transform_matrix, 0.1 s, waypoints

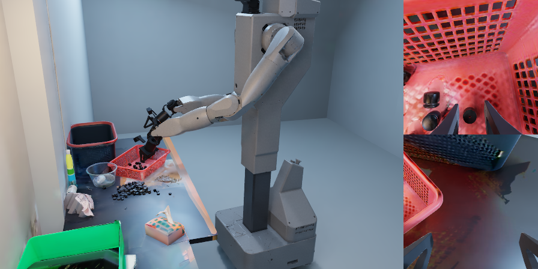R 598 -295 139, 77 -8 -63, 2 -99 15, 89. L 669 -139 21, 31 -41 -86, -79 -61 0, 26. Base. Camera 1084 1791 884, -35 -87 -34, -93 37 0
right matrix: 0.635 0.018 0.773 0.598 0.127 -0.989 -0.081 -0.295 0.762 0.150 -0.630 0.139; gripper: 0.089
left matrix: 0.525 -0.791 0.313 0.669 -0.676 -0.612 -0.411 -0.139 0.517 0.004 -0.856 0.021; gripper: 0.026
base: 0.000 0.000 0.000

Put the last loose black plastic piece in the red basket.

right matrix: 0.635 0.018 0.772 0.598 0.127 -0.989 -0.081 -0.295 0.762 0.150 -0.630 0.138
left matrix: 0.530 -0.789 0.312 0.668 -0.676 -0.615 -0.406 -0.147 0.512 0.004 -0.859 0.036
